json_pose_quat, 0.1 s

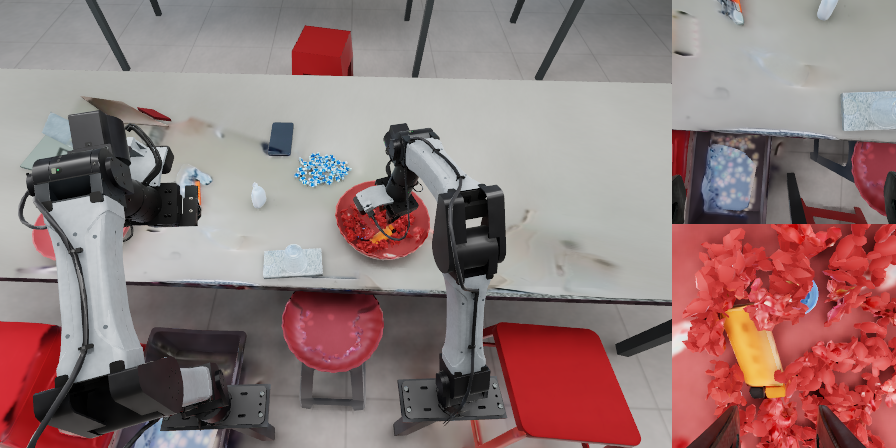R 416 -144 90, 0 15 -99, 92 39 6, 38. L 275 288 313, 45 0 -89, 1 -100 1, 98. Camera -113 4 844, 56 -2 -83, -3 -100 0
{"right": {"position": [0.416, -0.144, 0.090], "rotation": [0.042, -0.550, -0.832, -0.065], "gripper": 0.038}, "left": {"position": [0.275, 0.288, 0.313], "rotation": [0.002, 0.972, 0.006, 0.233], "gripper": 0.098}}

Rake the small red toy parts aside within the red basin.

{"right": {"position": [0.407, -0.144, 0.073], "rotation": [0.055, -0.452, -0.890, -0.023], "gripper": 0.041}}
